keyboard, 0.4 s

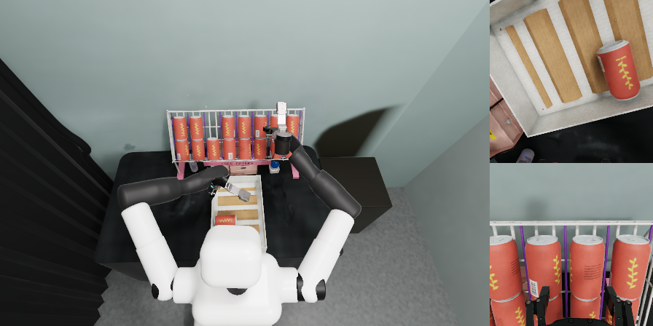R 144 907 782, -2 58 81, 100 1 1, 72. L -146 1115 556, -16 95 25, -37 17 -91, 72. Camera 1324, 0 84 54, 100 0 0

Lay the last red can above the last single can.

R> d21 r3 s4 L> d19 f39 s35 k5 q9 l5
